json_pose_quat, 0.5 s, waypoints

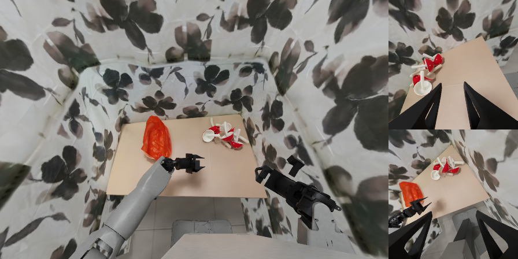R 318 -224 392, 57 8 -82, -39 -85 -36, 89. L 449 14 181, 20 -87 -45, -91 0 -41, 44. Base. Head 0 58. Camera 162 59 978, 54 0 -84, 0 -100 0
{"right": {"position": [0.318, -0.224, 0.392], "rotation": [0.119, -0.920, 0.247, -0.279], "gripper": 0.089}, "left": {"position": [0.449, 0.014, 0.181], "rotation": [0.221, 0.520, -0.672, 0.478], "gripper": 0.044}, "base": [0.000, 0.000, 0.000], "head": [0.000, 1.007]}

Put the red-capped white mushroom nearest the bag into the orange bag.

{"right": {"rotation": [0.119, -0.920, 0.247, -0.280]}, "left": {"rotation": [0.222, 0.520, -0.673, 0.477], "gripper": 0.043}, "base": [0.024, -0.005, 0.000]}
